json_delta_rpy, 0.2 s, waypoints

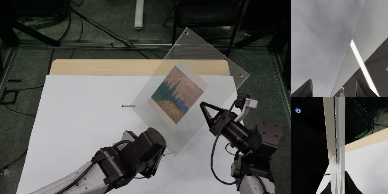R 328 -184 225, 78 62 -8, 37 -55 -75, 5. L 224 -51 126, 43 -45 -79, 72 -36 59, 49. Camera -4 -15 849, 50 1 -86, 0 -100 -1

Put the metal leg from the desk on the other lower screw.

{"right": {"position": {"x": -0.1, "y": 0.1, "z": 0.0}, "grip": 0.00}, "left": {"position": {"x": -3.1, "y": -2.0, "z": 4.0}, "rotation": {"roll": -1.3, "pitch": 0.3, "yaw": -0.8}}}
